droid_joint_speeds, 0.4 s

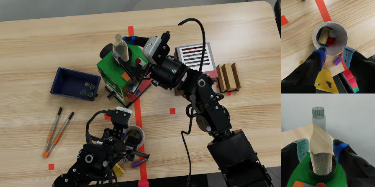R joints 26 16 -26 78 26 33 -7, 409 21 287, 59 80 -4, 80 -59 2, 36. L joints -5 -26 44 111 -33 25 69, 212 26 108, 27 -32 -91, -40 -89 20, 25. Camera 149 0 813, 26 -3 -96, -10 -99 0

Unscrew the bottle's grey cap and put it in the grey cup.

[0.10, 0.13, -0.31, -0.21, 0.07, -0.08, 0.29, 1.00, 0.24, -0.30, -0.15, 0.30, -0.11, -0.01, -0.05, 0.75]
